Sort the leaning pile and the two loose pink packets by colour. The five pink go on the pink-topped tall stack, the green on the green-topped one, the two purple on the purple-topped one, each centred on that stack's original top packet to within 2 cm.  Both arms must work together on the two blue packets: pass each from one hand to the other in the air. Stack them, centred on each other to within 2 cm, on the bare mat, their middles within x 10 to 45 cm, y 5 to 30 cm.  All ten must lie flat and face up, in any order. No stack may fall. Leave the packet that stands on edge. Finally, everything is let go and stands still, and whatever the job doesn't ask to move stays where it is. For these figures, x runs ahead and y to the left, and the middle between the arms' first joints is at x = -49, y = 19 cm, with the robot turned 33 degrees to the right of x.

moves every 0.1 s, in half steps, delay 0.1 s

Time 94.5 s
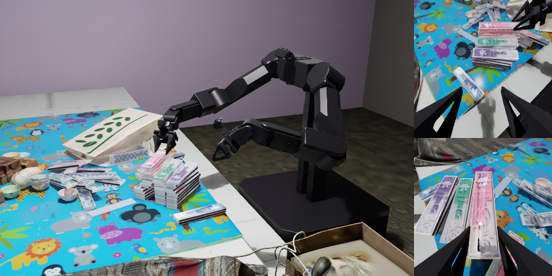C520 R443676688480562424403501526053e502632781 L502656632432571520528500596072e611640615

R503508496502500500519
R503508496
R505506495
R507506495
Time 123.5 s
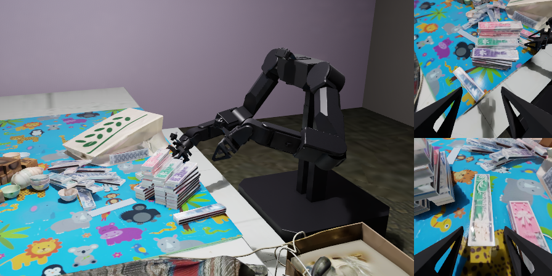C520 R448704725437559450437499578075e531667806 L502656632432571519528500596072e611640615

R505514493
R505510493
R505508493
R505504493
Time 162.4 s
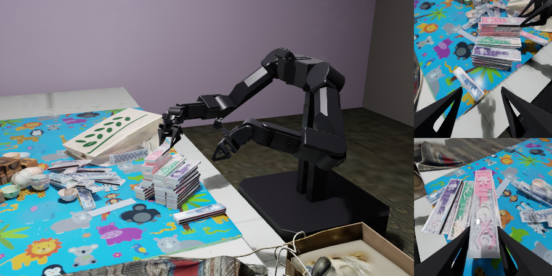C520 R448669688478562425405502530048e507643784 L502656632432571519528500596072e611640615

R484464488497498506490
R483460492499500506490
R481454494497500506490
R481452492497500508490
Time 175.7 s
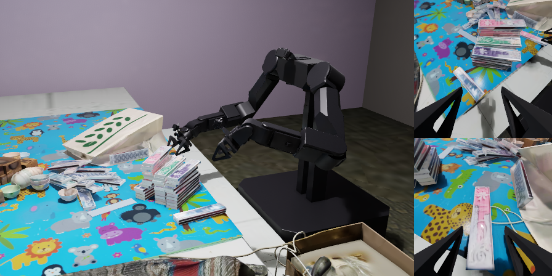C520 R447703757437556446434497575077e540665827 L502656632432571519528500596072e611640615

R532550514503500490500
R532552516503502490500
R532550516503502490500
R532548514503500490500
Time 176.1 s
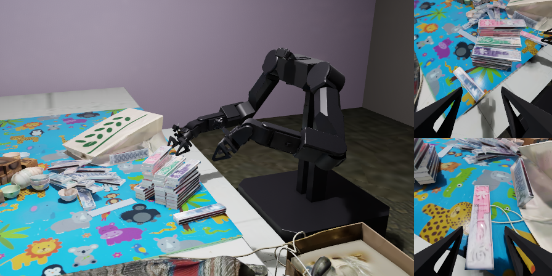C520 R448703757437557446434497575077e540665827 L502656632432571519528500596072e611640615

R532548514503500490500
R532548516503502490500
R530546514503502490500
R532546514503502490500
R532546514503502490500
R532544512501500492500
R532544512501500492500
R532546514503502490500
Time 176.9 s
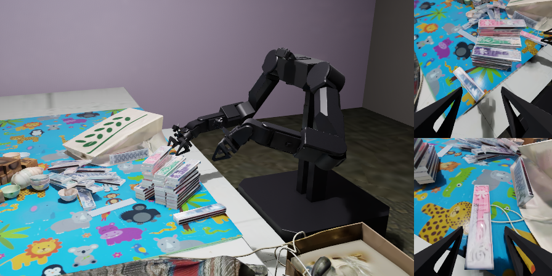C520 R447703757437556446434497575077e540665827 L502656632432571519528500596072e611640615

R532548516503502490500
R532546512503500490500
R532546512503500490500
R532544514503502492500
R530544514503502492500
R532544512501500490500
R532544512501500490500
R530544514503502492500
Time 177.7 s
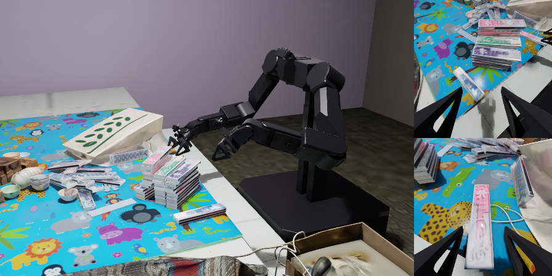C520 R448704757437557447434497575077e540665827 L502656632432571519528500596072e611640615

R530544514503502492500
R532544512503500490500
R532544512503500490500
R530544512501502492500
R530544512501502492500
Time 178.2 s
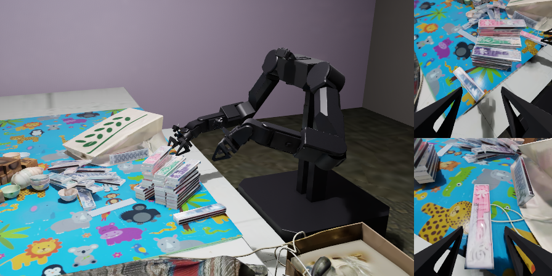C520 R448704757437557447434497575077e540665827 L502656632432571519528500596072e611640615

R532546512503500490500
R532546512503500490500
R532544514503502490500
R532544514503502490500
R532544512501500492500
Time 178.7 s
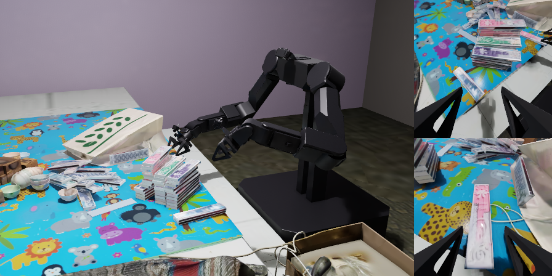C520 R448704758438557447434497575077e540665827 L502656632432571519528500596072e611640615

R532542512501500492500
R532544514503502490500
R532546514503502490500
R532544512501500492500
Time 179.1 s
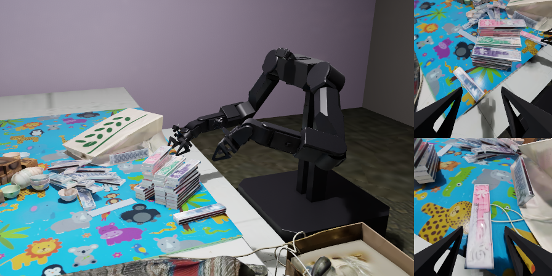C520 R448704757438557447434497575077e540665827 L502656632432571519528500596072e611640615

R532544512501500492500
R532546514503502490500
R532546514503502490500
R538554515502500488500
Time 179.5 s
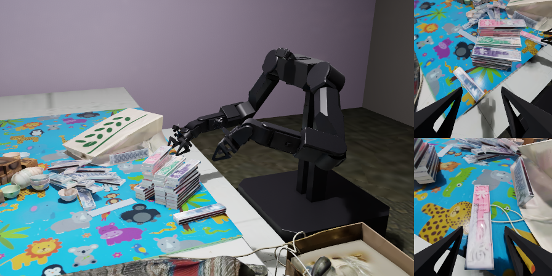C520 R448704757437557447434497575077e541665827 L502656632432571519528500596072e611640615

R542560517502500486500
R545566519502502486500
R545566519502502486500
R542560517502502486500
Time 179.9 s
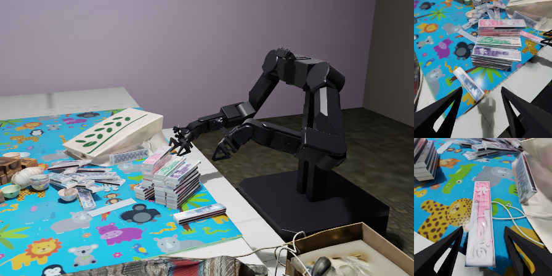C520 R449707758439558447434498575077e541665828 L502656632432571519528500596072e611640615

R540558515502502488500
R542558515502502488500
R546562514502502486500
R544558515502502486500
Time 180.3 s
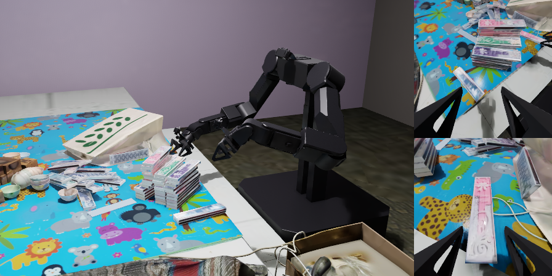C520 R451709759439560447434499575077e542666828 L502656632432571519528500596072e611640615

R538552513501502488500
R536546512501500490500
R534546512501500490500
R534546512501502490500
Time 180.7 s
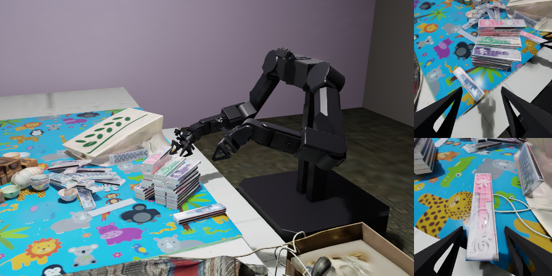C520 R451709759440560447434499575077e543666828 L502656632432571519528500596072e611640615

R534546514501502488500
R534544512501502488500
R534544512501502490500
R534544512501502490500
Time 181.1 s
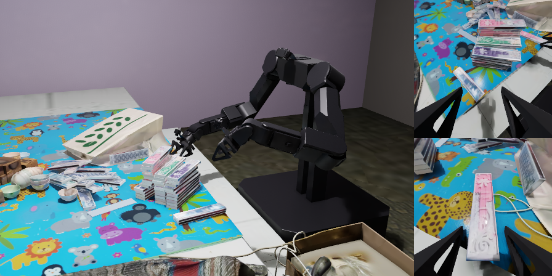C520 R451710759440560447434500575077e543666828 L502656632432571519528500596072e611640615

R534544512503502490500
R534544512503500490500
R533544510501500490500
R532542512501500492500
R532542512501502492500
